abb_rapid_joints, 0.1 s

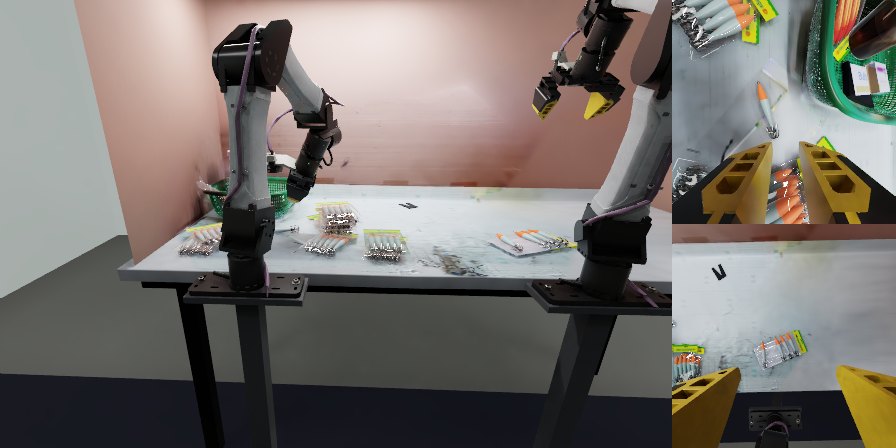R joints -12 78 98 -83 -5 -11, 280 -357 318, 46 -1 -89, 0 -100 2, 94. L joints -19 97 67 -54 -29 -113, 329 281 107, 25 43 -87, 96 2 29, 26. Camera -519 126 329, 94 4 -33, 5 -100 0
T_ROB_R: MoveAbsJ [-12.4,78.4,98.0,-82.9,-4.9,-11.3], vmax, fine, tool0;
T_ROB_R: g_MoveTo 94.4;
T_ROB_L: MoveAbsJ [-19.1,97.3,67.4,-53.6,-29.2,-112.7], vmax, fine, tool0;
T_ROB_L: g_MoveTo 26.1;

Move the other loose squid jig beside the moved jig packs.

T_ROB_L: MoveAbsJ [-15.5,99.5,65.5,-54.0,-30.1,-114.6], vmax, fine, tool0;
T_ROB_L: g_MoveTo 26.4;
